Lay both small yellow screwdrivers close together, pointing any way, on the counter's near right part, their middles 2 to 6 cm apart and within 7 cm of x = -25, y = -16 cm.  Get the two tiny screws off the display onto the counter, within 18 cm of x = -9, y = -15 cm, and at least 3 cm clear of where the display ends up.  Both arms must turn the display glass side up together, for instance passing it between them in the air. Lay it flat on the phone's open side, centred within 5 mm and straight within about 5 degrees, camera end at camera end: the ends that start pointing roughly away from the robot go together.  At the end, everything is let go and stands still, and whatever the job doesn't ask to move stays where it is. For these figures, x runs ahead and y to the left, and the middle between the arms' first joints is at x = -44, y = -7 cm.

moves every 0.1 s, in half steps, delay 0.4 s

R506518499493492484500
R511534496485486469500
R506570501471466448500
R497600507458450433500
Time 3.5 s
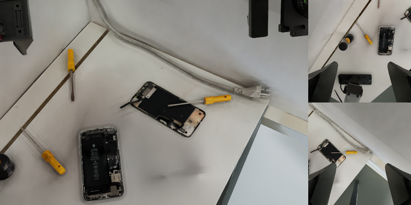C556 R543604360488558581599499516087 L443602341492588546599501515087

R489622514451436426500
R487630514447428423500
R487630514447420423460
R485628514447412425460
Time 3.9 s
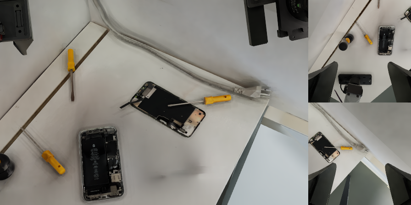C556 R543611362488567573594484530087 L443602341492588546599501515087

R485626514446410429471
R486622510445408433494
R486616508446408439500
R488608508447408443500
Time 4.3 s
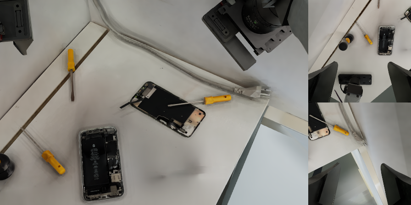C556 R537632366492588547566469569048 L443602341492588546599501515087

R486596508452418452500
R482586511455426459500
R484558507467448471500
R489538502475466481500
